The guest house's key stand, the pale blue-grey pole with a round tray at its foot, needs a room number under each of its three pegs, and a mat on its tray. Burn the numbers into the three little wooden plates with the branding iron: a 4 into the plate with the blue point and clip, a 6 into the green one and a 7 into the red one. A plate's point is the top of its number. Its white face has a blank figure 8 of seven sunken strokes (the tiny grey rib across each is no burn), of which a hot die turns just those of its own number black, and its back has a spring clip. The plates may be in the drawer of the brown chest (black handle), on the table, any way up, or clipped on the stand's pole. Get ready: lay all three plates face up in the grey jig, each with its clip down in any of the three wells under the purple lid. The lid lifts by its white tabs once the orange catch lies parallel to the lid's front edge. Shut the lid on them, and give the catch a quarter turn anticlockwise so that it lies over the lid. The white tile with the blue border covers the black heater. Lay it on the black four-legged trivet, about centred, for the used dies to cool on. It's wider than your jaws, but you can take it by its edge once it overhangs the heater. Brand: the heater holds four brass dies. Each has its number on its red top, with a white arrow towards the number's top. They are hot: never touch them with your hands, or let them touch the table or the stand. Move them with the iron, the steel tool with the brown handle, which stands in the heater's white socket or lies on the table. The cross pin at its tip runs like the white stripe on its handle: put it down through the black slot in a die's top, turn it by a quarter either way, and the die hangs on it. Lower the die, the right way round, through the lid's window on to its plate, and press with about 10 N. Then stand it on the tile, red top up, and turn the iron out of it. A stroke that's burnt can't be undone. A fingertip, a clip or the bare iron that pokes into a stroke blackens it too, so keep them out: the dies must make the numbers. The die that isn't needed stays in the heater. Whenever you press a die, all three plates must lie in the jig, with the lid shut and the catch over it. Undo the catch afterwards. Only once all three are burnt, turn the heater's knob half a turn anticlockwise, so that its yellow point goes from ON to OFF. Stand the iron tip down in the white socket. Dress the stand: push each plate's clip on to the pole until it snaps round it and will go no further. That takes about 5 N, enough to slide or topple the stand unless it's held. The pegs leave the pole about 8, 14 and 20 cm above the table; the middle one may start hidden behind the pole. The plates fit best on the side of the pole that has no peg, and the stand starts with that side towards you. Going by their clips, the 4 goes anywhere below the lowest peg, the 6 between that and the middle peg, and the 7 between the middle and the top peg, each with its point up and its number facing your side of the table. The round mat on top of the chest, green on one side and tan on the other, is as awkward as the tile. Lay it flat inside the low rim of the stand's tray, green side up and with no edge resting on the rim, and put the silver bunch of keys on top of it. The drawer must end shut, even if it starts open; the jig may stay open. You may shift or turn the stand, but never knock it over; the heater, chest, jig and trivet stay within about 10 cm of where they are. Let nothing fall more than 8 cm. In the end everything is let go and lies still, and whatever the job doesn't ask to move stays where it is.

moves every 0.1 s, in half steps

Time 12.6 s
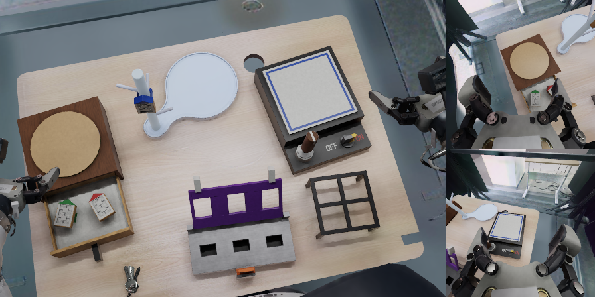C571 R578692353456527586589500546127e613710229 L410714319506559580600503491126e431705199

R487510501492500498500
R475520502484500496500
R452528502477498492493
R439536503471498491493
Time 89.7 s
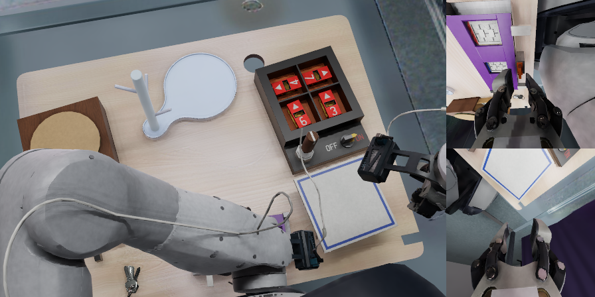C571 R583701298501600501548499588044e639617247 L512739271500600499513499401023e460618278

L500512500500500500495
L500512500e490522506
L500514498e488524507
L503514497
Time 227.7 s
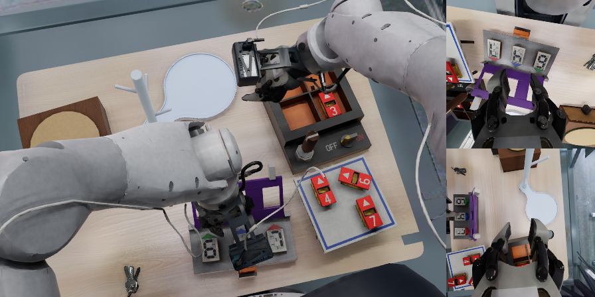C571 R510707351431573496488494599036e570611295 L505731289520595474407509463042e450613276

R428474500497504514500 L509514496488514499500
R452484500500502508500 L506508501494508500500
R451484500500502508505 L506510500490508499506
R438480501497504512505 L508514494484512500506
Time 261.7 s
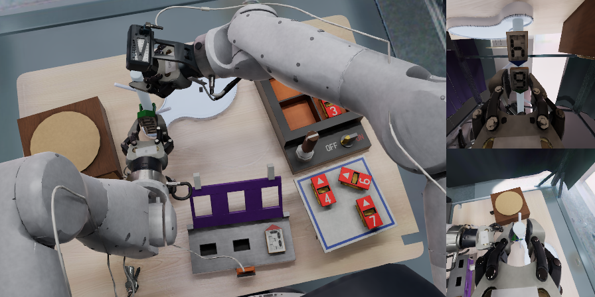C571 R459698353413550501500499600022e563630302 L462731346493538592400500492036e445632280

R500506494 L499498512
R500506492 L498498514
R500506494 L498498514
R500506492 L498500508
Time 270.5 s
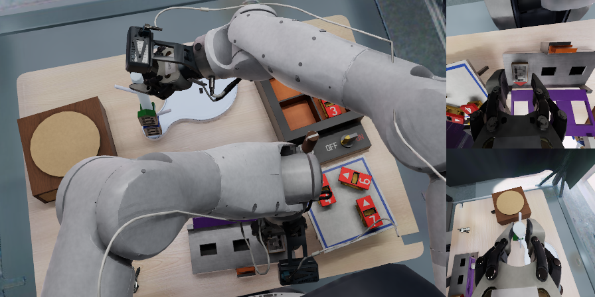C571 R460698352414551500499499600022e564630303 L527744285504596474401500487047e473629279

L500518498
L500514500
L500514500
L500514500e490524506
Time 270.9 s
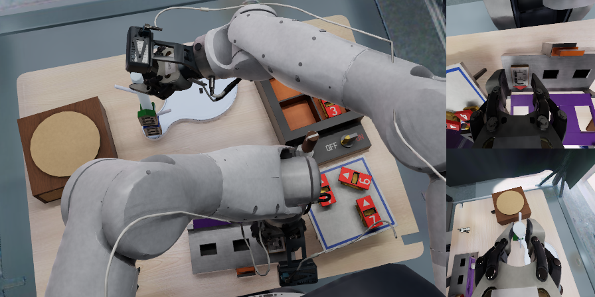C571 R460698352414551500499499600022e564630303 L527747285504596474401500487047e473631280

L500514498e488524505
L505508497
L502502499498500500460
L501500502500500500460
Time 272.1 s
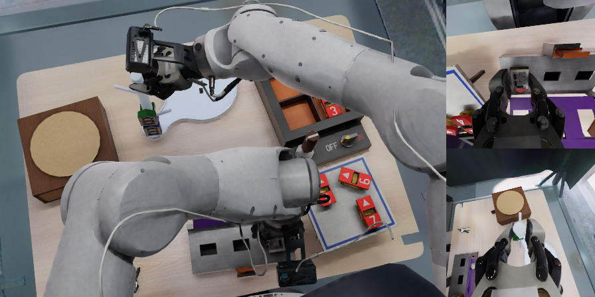C571 R460698352414551500499499600022e564630303 L527749284503596473401500488036e472633280

L500476500
L494456507506500500490
L488442514512500501490
L472436528524500502490
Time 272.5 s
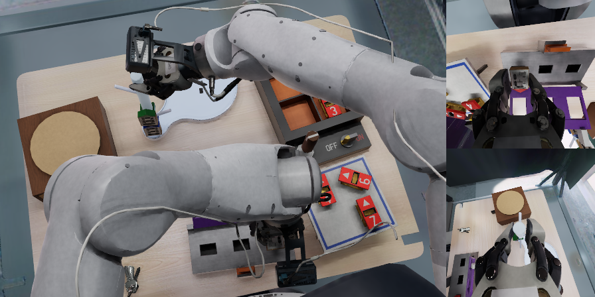C571 R460698352414551500499499600022e564630303 L525742285503597477401500488036e469628280

L461434540534502503490
L455434538536502503490e472410474
L456434536537502501490e481408468
L448438542540504504490
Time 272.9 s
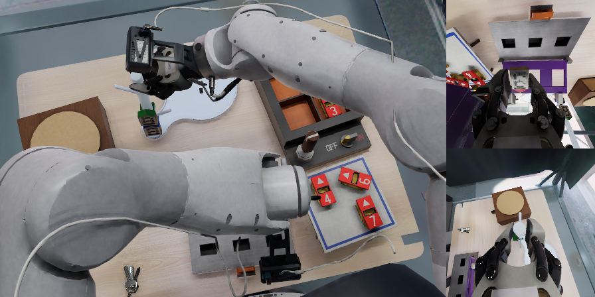C571 R460698352414551500499499600022e564630303 L516728295502600507401503489036e463610275

L444444543538502506490
L448454541536502505490
L448460541534502503490e489450470
L463474526522502502490e498464477
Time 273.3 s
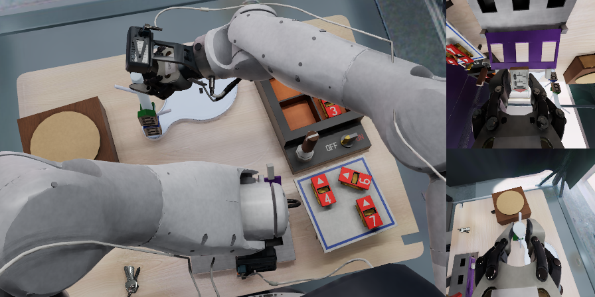C571 R460698352414551500499499600022e564630303 L507720303500595531400503491036e458600270

L457478530523500506490
L450478541530500504490
L457482530522500503490
L455484530522500503490
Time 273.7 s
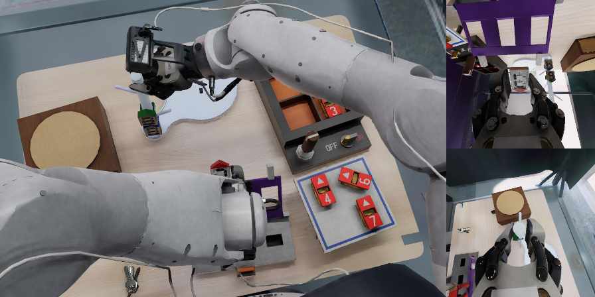C571 R460698352414551500499499600022e564630303 L499716309498589545400502491036e457596268

L452478541530502504490
L455484530522500503490
L457484530522500503490
L450478541530500504490
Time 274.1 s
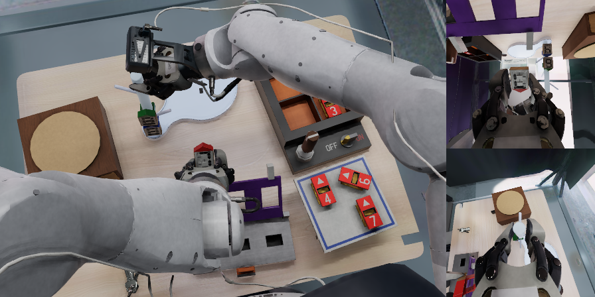C571 R460698352414551500499499600022e564630303 L490712319497577564400502493036e455595267

L455484530524500504490
L455490530522500503490e506502501
L448490541530500504490e508512510
L456496528522498503490
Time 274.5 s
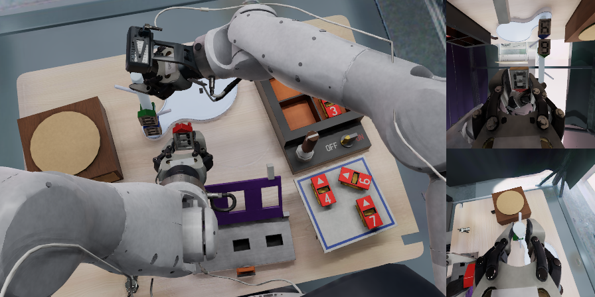C571 R460698352414551500499499600022e564630303 L482708326496564577400502494036e455596268

L456508526520500503490
L451508539530502504490
L456512528519498505490
L464518522517498504490
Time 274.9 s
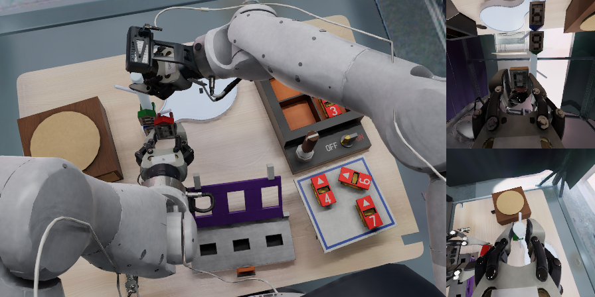C571 R460698352414551500499499600022e564630303 L473710333495549587400501494036e455604272

L465514530522500503490
L461524525517498504490
L472516520514500502490
L480512515512500501490
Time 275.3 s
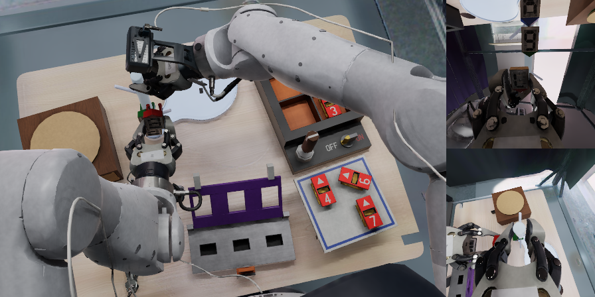C571 R460698352414551500499499600022e564630303 L468713338495537593400500494036e454613277

L480510513510498502490
L485510511508500502490
L487506509508500500490
L487506509508500502490
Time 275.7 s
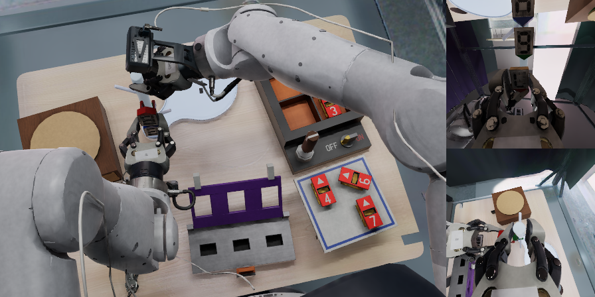C571 R460698352414551500499499600022e564630303 L465714340494531595400500494036e454617278

L489506510506500501490
L489506510506500501490
L489504510506500500490
L493502504
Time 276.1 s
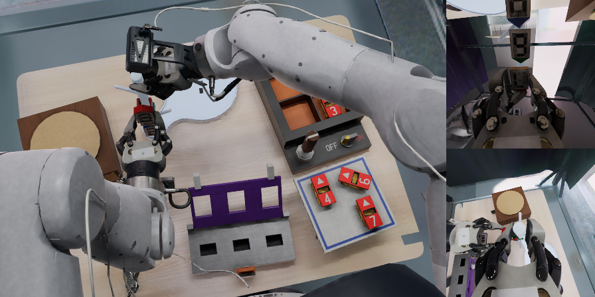C571 R460698352414551500499499600022e564630303 L463715342494528596400500494036e454621279

hold
hold
hold
R500502500 L497500503501500502490
R500504500 L496502507
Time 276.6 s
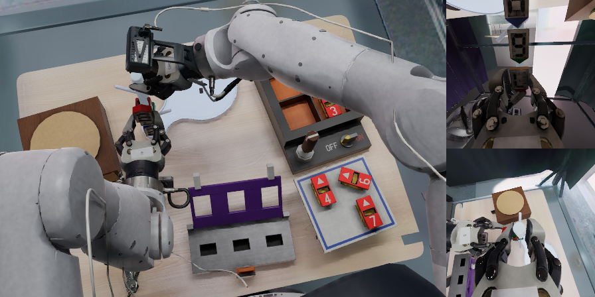C571 R460698352414551500499499600022e564630303 L462715342494527596400499494036e453621279

R500506500 L497504514
R500508500 L499502518
R500508498 L499500512
R501508496 L499498512
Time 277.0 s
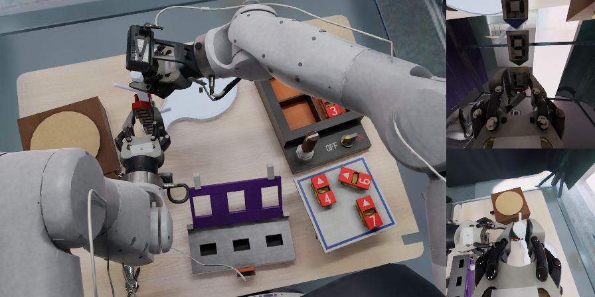C571 R459698352413550501500499600022e564630303 L462716344494527596400499494036e453621279

R501508494 L500498516
R501508494 L499498518
R501508494 L500498515
R501508496 L500500515
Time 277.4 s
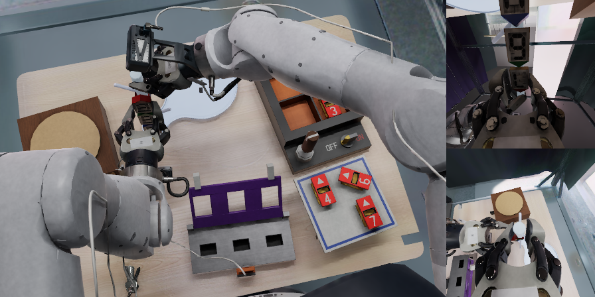C571 R459698353413550501500499600022e564630303 L462716347494527596400499494036e453622280

R501508496 L499500510e489504501
R500506492 L498500508e487504501
R499508489 L499500504
R499508489 L499498504
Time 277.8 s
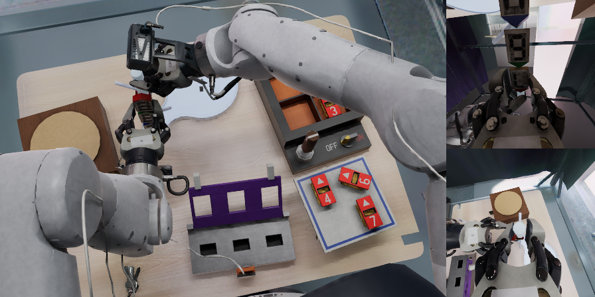C571 R460698353413550501501498600022e564631303 L462716348494527596400499495036e452622280

R499508489 L499498504
R499508489 L499498504
R499508489
R499506489
R499506489
R499508489
R499508489
R499508489
R499508489
R499506489
R499506489 L499498504500498500514
R499506489 L499498504500498500513
R499506489 L499498504500498500510
R501506496
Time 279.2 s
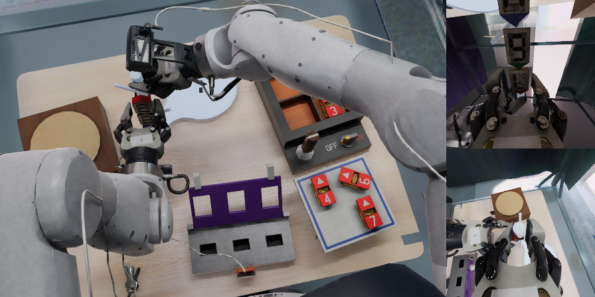C571 R459698352413550500500499600022e564631303 L462716348494527596400498494047e452622280

R501506496
R501506496
R501506496
R501506496
R500506498
R500506498
R502506499
R502506499
R502506499
R502506499
R502506499
R502506499
R502506499
R502506499
R502506499
R502506499
R502506499500500498521 L501500490
R502506499500500498521 L502498484
R502504500500500500517 L502500486
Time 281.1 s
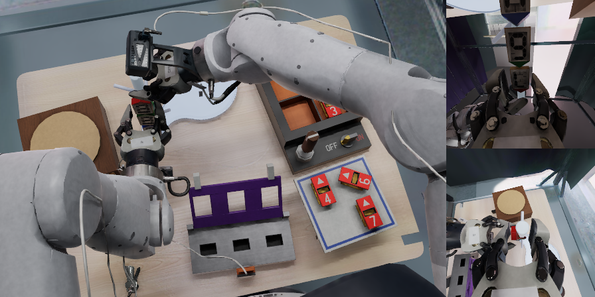C571 R459700351414551499499500600039e564631303 L462716347493527596400498493047e452622279

R500496508 L501500488
R502494509 L502498486
R502494509 L502498484
R502494509 L502498484
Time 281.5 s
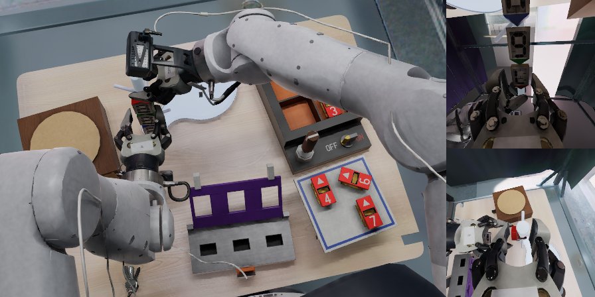C571 R459700350414551499499500600041e564631303 L462715345493527596400499493047e452621279

R502494509 L502500484
R501494511 L501500490
R501492511 L501500494
R502494509
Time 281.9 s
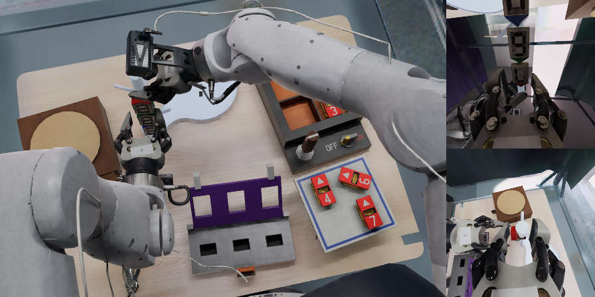C571 R459700351414550499499500600041e564631303 L462715343493527596400499493047e452621279

R500496506
R500496506
R500496506
R502496507
R502496507
R500496506
R500496506
R502496507
R502496507
R500494506
R511488507 L487496478
R519480507 L476490455496500499500
R531472508 L452484463490498499508
R535468507 L437476488488498499508
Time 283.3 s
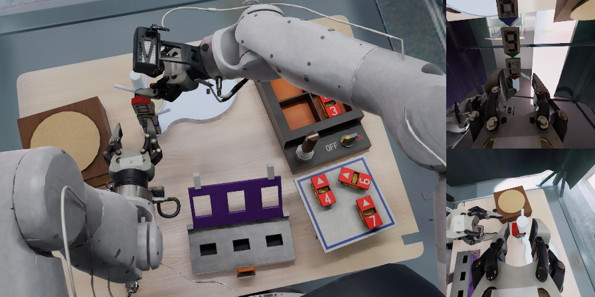C571 R463697351414550499499500600041e568628302 L457713337494531595400499493052e448616277

R537468507 L430470501488498499505
R550470505 L434480506487494493506
R565472504 L439490511487490484505
R554480506 L456494511491492487500
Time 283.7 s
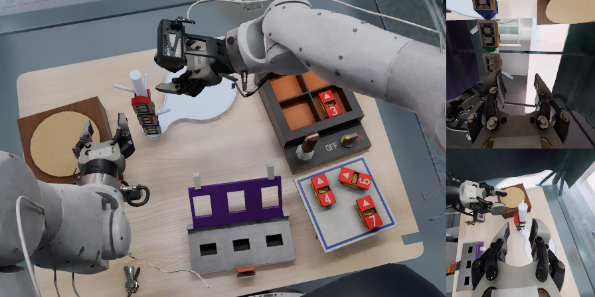C571 R473692351414550499499500600041e576622301 L445710338492541591401506489058e442607272

R554484506 L463496515493490486507e485484488
R564486500 L466504518490488481507e482488489
R569484505 L464504522492488482505
R567484503 L464504522492488482508
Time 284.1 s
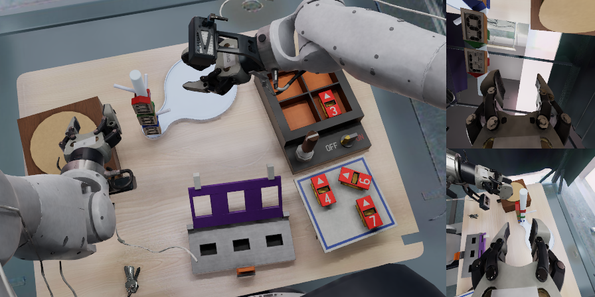C571 R486690350414550499499500600041e586619299 L439711341492548587403518481067e438604270

R572484502 L462506521490486481507
R569486503 L464502522492486482500
R569484503 L464502522492486482508
R572484502 L464504520492486482507
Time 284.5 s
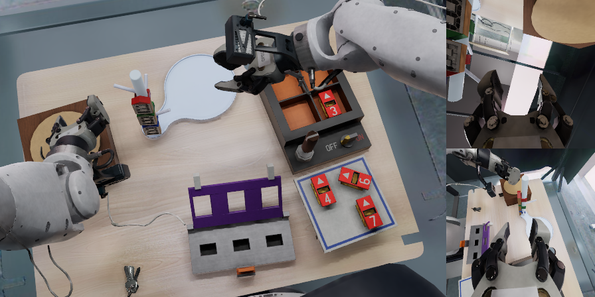C571 R500688349414551499498500600041e596617295 L432713344490556582409529470076e432604267

R569484505 L468502521492486482505
R569486505 L468504521492486482508
R572486502 L467504525492484482507
R569486503 L467504523492484482500
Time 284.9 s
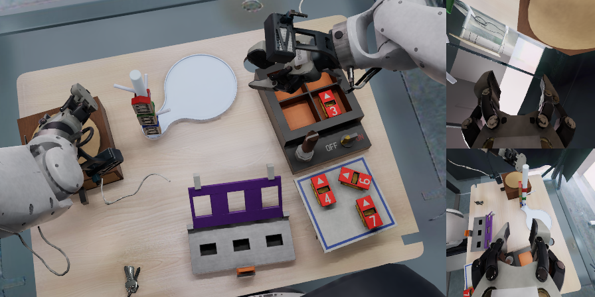C571 R514686349414551499498500600041e606617291 L426714348489563577418538458085e427604265

R567484503 L465508522490482481500
R569484503 L457510524489478479500
R548488506 L470506519493486486500
R519492507 L468506521493484486500
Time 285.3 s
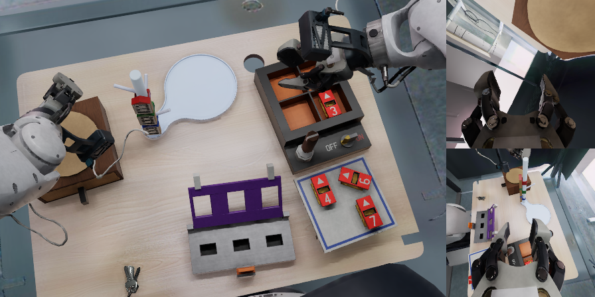C571 R524684349414550499499500600041e613618287 L419716351488569571429545445085e423606264

R505494503 L460514521487476478500
R503494505 L454510527489472477500
R503496505 L460510529491472479500e496524509
R503496505 L473514526493472480506e500526515
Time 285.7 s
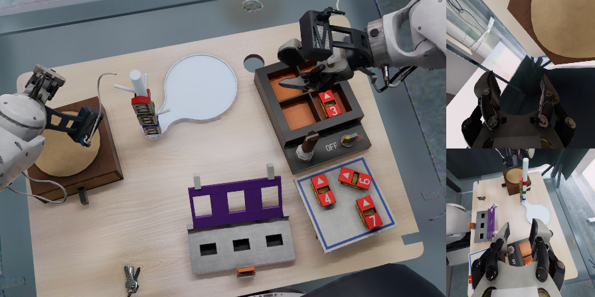C571 R525684348414550499499500600041e613617287 L411718356487577562450549429086e420611264

R501496504 L480516524495472480506
R501496504 L489520520495472478507
R503496505 L493520521497470479500
R503496505 L497520520497470479506
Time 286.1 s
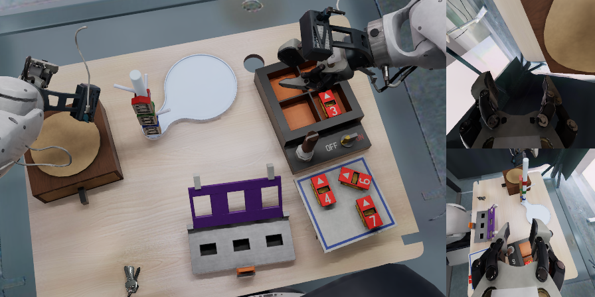C571 R525684348414550499499500600041e613617287 L410721359486581557472552420093e420616266

R503498505 L497520520497468479500
R503498505 L495520519499468481505
R503498505 L497520520498470483500
R503496505 L499514512499482489500
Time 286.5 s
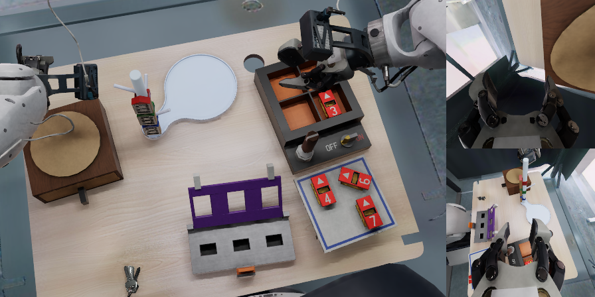C571 R525684348414550499499500600041e613617287 L409725363485584552500553415099e420623269

R501496504 L499510510500486492500
R501498504 L498512510499482489500
R501498504 L499514512499482489500
R501498504e492492500 L498510508500488494500
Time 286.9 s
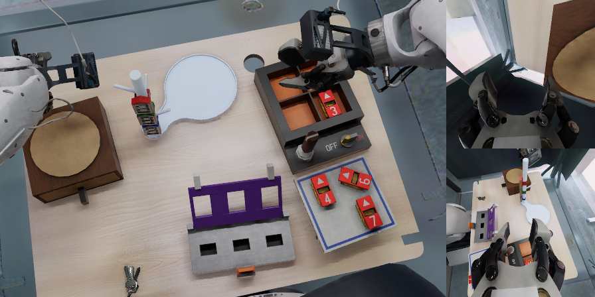C571 R525684348414550499499500600041e613617287 L409727365485585550513552415100e420626270

R501498502e492492500 L498510508500488494500
R503498503 L498512508498484491500
R501498504 L499512510498482491500
L499508506499490496500
